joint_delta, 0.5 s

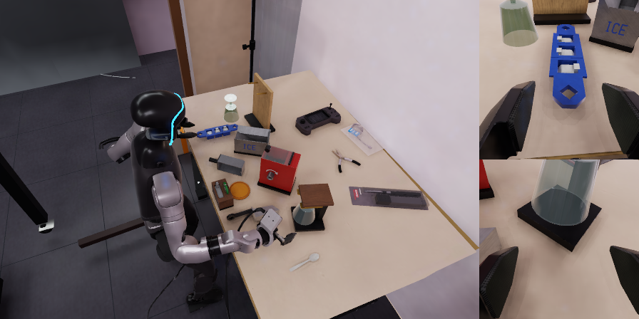R joints -7 -34 -16 -4 16 24 28, 336 -264 53, 90 20 -38, 28 -94 17, 82. L joints 35 16 35 -20 -30 0 -36, 168 296 61, 96 -7 -27, -7 -100 0, 59. Camera 29 -636 965, 23 60 -77, 93 -36 0

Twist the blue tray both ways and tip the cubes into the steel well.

L460493474538533485510499
